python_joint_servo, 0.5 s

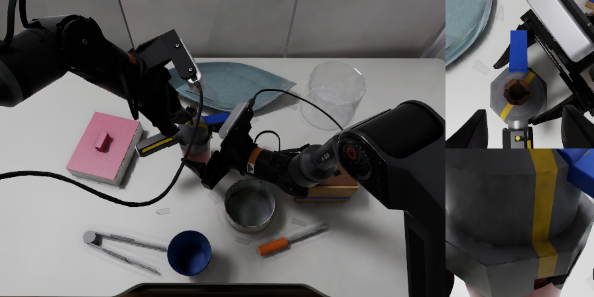R joints 28 130 -50 -34 -57 5, 361 23 65, 47 81 -34, 87 -50 1, 93. L joints -28 99 -78 -21 50 46, 344 51 227, 23 -44 -87, -89 -45 -1, 46. Camera 0 -28 706, 48 0 -88, 1 -100 0
right.servo_j([0.492, 2.263, -0.869, -0.585, -0.999, 0.096])
right.gripper.move(0.093)
left.servo_j([-0.480, 1.732, -1.362, -0.374, 0.878, 0.801])
left.gripper.move(0.046)

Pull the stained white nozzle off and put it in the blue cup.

right.servo_j([0.514, 2.287, -0.902, -0.571, -0.970, 0.108])
right.gripper.move(0.088)
